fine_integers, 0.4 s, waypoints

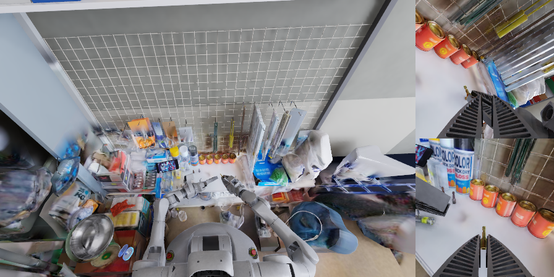R 615 -112 56, 75 41 -52, 56 -81 18, 10. L 580 -48 118, 51 -82 -25, -33 -46 83, 17. Camera -51 -10 1281, 65 0 -76, -4 -100 -3
61506,-11150,5634,-24572,-9146,-14607,1046,58031,-4791,11780,18951,93,7716,1665

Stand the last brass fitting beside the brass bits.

59653,-11058,7369,-21173,-12142,-17818,0,58257,-4745,11846,18971,79,7772,1826
